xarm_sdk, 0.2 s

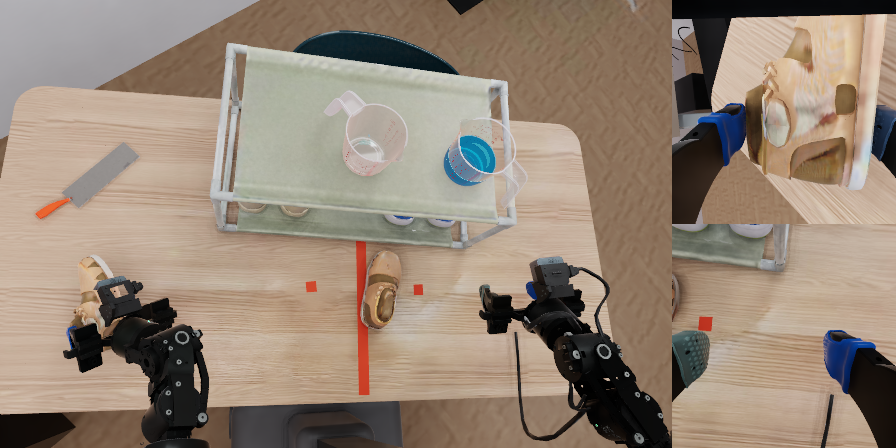R 248 -209 155, 55 4 -83, 7 -100 0, 77. L 207 432 80, 21 71 -68, 37 -70 -62, 76. Camera 155 199 864, 27 -17 -95, -2 -99 17
right.set_servo_cartesian([247.8, -208.8, 154.7, -179.8, -33.5, 3.7])
right.set_gripper_position(685)
left.set_servo_cartesian([206.9, 432.0, 79.9, -137.7, -23.9, 7.5])
left.set_gripper_position(677)

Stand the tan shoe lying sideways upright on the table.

right.set_servo_cartesian([247.8, -208.8, 154.6, -179.7, -33.5, 3.7])
right.set_gripper_position(686)
left.set_servo_cartesian([194.2, 444.3, 83.2, -127.5, -19.3, 1.0])
left.set_gripper_position(307)
